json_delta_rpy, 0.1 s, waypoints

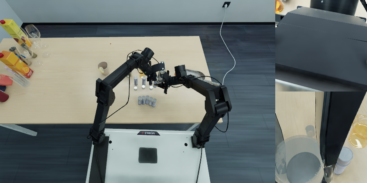R 358 -53 100, 14 85 -51, 98 -17 -3, 23. L 360 -47 158, -1 -57 -82, -100 0 1, 24. Camera -159 45 957, 47 3 -88, 3 -100 -1

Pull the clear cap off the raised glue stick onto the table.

{"right": {"position": {"x": -0.5, "y": 0.4, "z": 0.3}, "rotation": {"roll": 0.0, "pitch": -0.1, "yaw": -0.1}, "grip": 0.00}, "left": {"position": {"x": 0.2, "y": 0.5, "z": 17.6}, "rotation": {"roll": 0.1, "pitch": 0.3, "yaw": 0.2}, "grip": 0.00}}
